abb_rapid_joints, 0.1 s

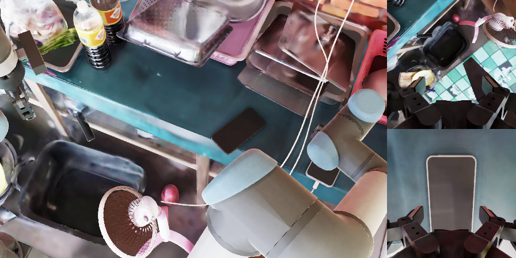R joints -203 -64 105 -132 -90 -14, 587 -412 38, 0 0 -100, -16 -99 0, 85. L joints -204 -116 116 -90 -90 17, 333 301 301, -1 1 -100, -66 -75 0, 85. Camera -2 -239 1253, 39 15 -91, 37 -93 0
T_ROB_R: MoveAbsJ [-203.4,-63.7,105.5,-131.9,-90.0,-14.1], vmax, fine, tool0;
T_ROB_R: g_MoveTo 85.0;
T_ROB_L: MoveAbsJ [-204.1,-115.7,116.0,-89.7,-90.1,17.3], vmax, fine, tool0;
T_ROB_L: g_MoveTo 84.9;

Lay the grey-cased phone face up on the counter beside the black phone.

T_ROB_R: MoveAbsJ [-203.2,-63.5,105.5,-131.9,-90.1,-14.2], vmax, fine, tool0;
